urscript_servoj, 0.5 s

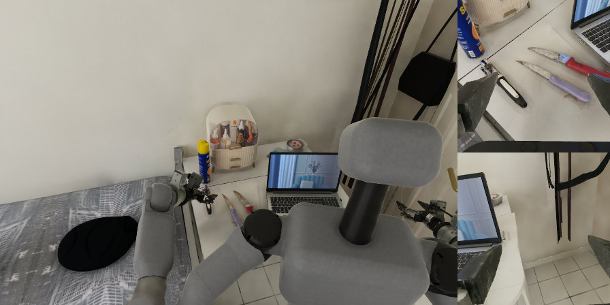R joints -98 65 73 133 39 -35 -25, 416 -338 215, 92 25 -29, 25 -97 -3, 88. L joints 132 -49 -109 -123 -53 32 49, 300 450 226, 75 -31 -58, -37 -93 1, 88. Camera -441 213 1046, 77 16 -62, 20 -98 0
servoj([-1.7153, 1.1401, 1.2771, 2.3293, 0.6721, -0.6057, -0.4435]) # right
rq_move(0) # right
servoj([2.3063, -0.8594, -1.9109, -2.1398, -0.9328, 0.5597, 0.8512]) # left
rq_move(0) # left

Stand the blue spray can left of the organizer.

servoj([2.1559, -0.8237, -1.7171, -2.0823, -0.9394, 0.4897, 0.6491]) # left
